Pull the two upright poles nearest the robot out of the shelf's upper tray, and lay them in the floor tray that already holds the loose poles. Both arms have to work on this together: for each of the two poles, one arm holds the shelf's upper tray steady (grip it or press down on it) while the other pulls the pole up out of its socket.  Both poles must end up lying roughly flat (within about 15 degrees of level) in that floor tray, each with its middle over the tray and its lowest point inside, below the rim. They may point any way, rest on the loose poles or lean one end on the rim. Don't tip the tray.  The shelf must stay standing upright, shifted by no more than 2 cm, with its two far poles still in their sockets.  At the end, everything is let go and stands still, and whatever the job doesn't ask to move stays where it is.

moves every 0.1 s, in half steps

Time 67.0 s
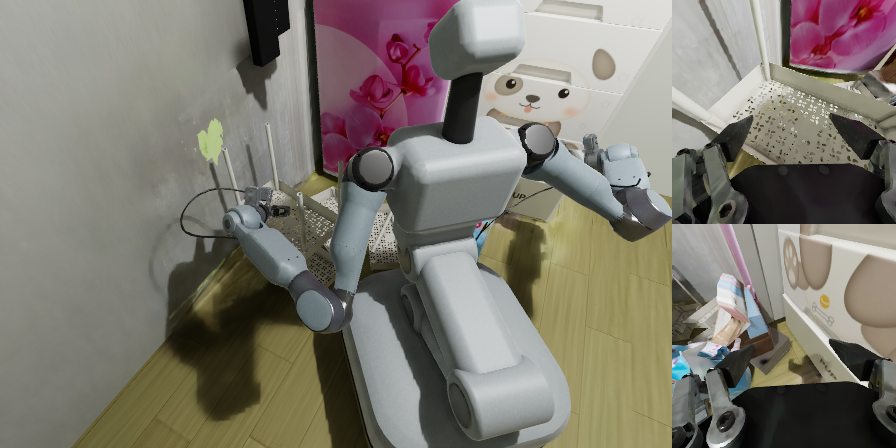C547 R691729542443559558572502569102e698673417 L448730485514558580599498484101e498692359

R483494494501496502480 L502500500498500500460
R467490490501494504480 L501502502498502501460
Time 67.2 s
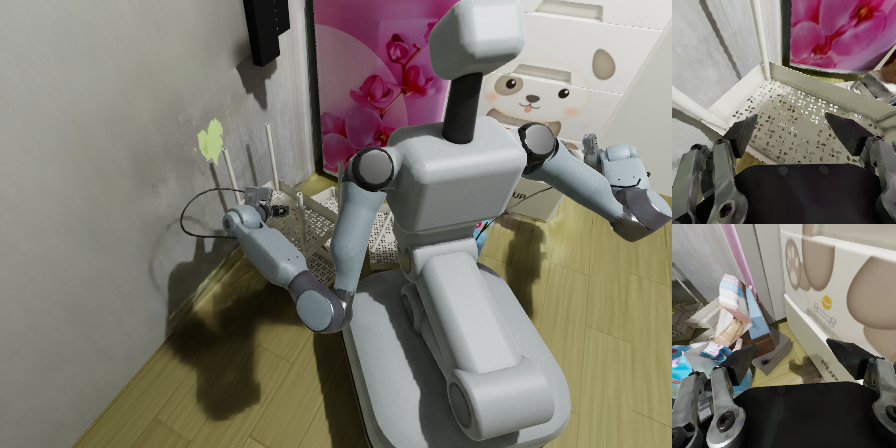C547 R689728542442558557571503570091e697673416 L448730485514559580599498484082e498692359

R435482480502488507485 L505502505498504501460
R412474473502482509495 L507504506496504501460
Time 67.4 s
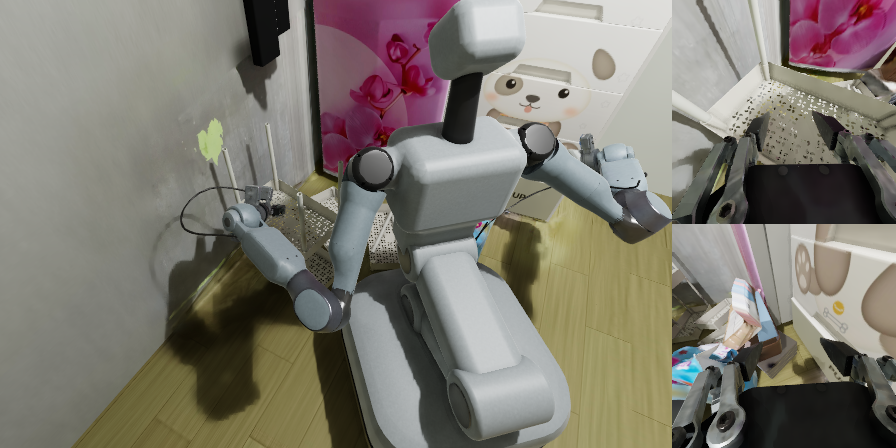C547 R682726539438556555568504573082e697673415 L448730486515560579599498483054e497692359

R389468465503478513500e499480479 L509506506493504502460
R376466462504476515500e501478480 L509508506493506504460e475478494
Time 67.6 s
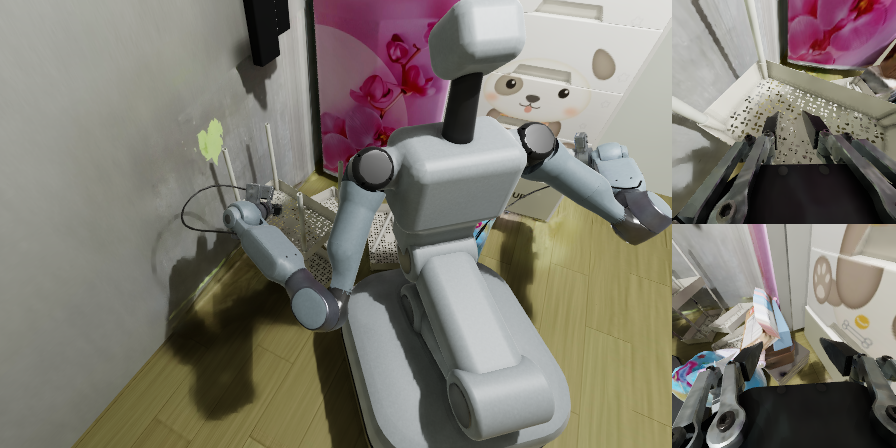C547 R673723537433552552564505577081e697672413 L449731486515561578598499482032e495692359

R369472454503474513500 L511510507493506504468e469474492
R369470456505472514500 L513512505491508502482
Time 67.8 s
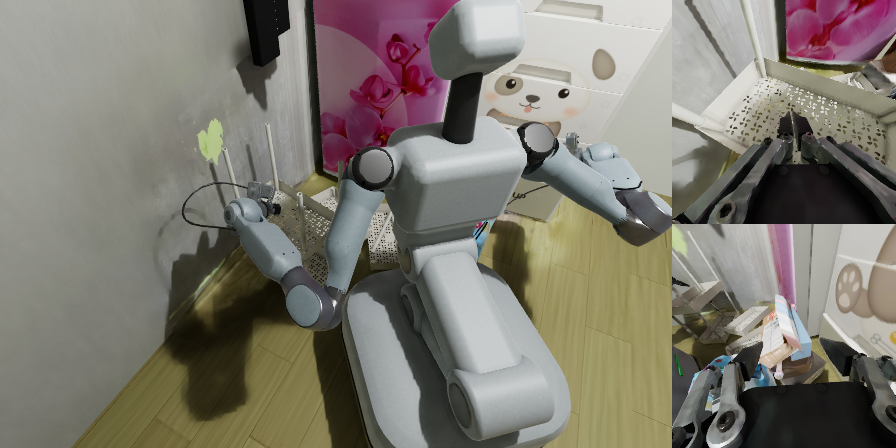C547 R657719532424548545554508584081e696671411 L449732487516564575598500479002e492688358

R366470457504472515500 L515514508489508502500
R366472457504474515500e506488501 L511516507489508503500
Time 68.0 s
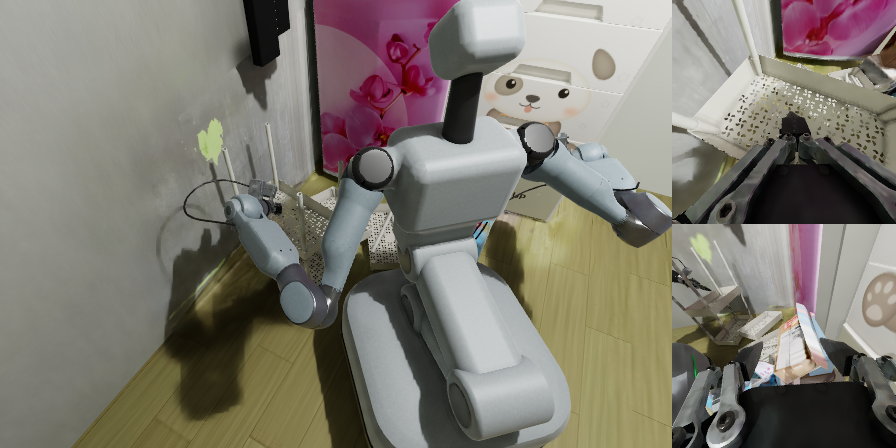C547 R647717529419544539548509588081e696671411 L450733487517566573597500477000e489687359

R366472457504474515500e511484507 L511518507488510505500
R367478454503472513500 L509518506486510505500e453470505
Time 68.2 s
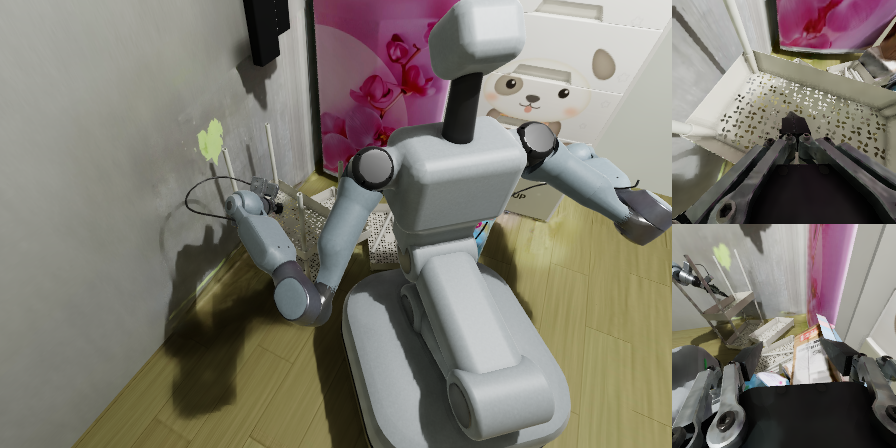C547 R631714523413538531537510592081e697669412 L452735488519570569596501473000e484685360

R367478454503472513500 L509518504489508503500e455468506
R366474457504474515500 L508520502489508503500
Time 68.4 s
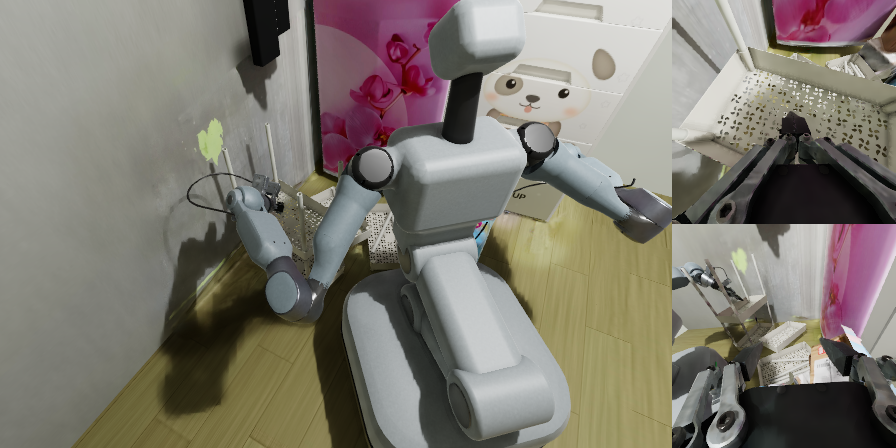C547 R621712520409535525530510595081e697670413 L452736489519573566596501471000e481682360

R364474457504474515500 L506520499489508503500
R365476455504474515500 L502518500491506504500
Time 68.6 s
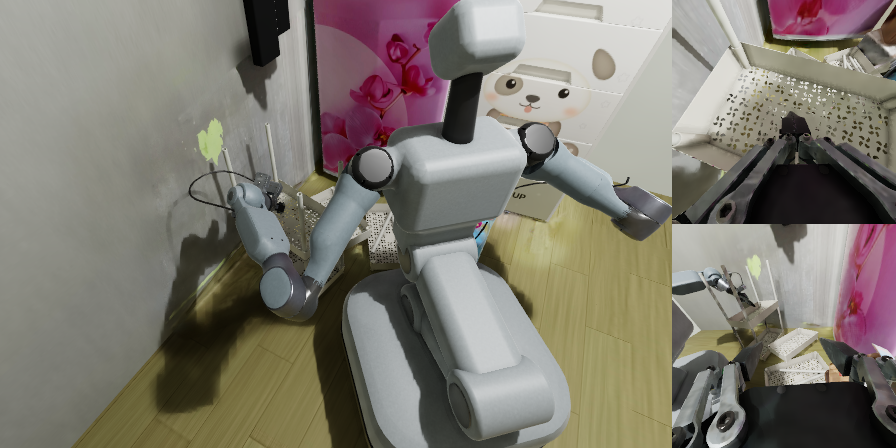C547 R608710516406529517521510597081e698671417 L453738489520575563595501468000e477681361

R367478454504472515500 L502520500491506502500
R367480454504472515500 L502518500491506502500e467472509
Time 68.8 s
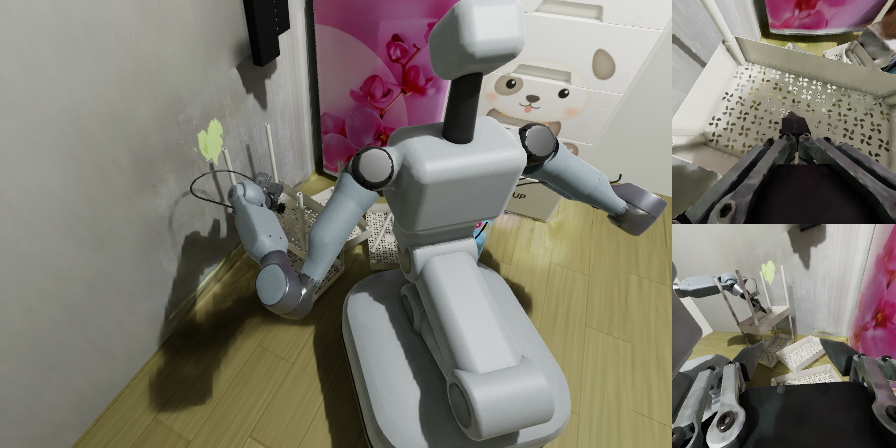C547 R591707511403522507509509599081e700674425 L453740489521578560594501465000e474679362

R369482456504474515500 L500518500496502501500e474474504
R369484454504474515500 L500522498
